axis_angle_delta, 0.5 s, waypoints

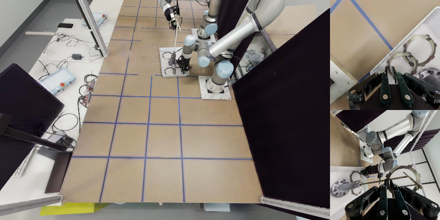R 356 10 304, -35 92 -18, 18 25 95, 13. L 267 215 35, 0 0 -100, 78 -63 0, 18. Camera 454 1085 914, -2 -47 -88, -100 -1 3

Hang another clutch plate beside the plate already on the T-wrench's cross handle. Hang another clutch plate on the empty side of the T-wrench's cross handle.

right position: 0.2 -0.9 -0.6; rotation: -0.07 0.10 -0.99 0.3; gripper: 3.0
left position: 0.0 0.0 0.0; rotation: -0.46 0.87 -0.15 0.1; gripper: 1.8
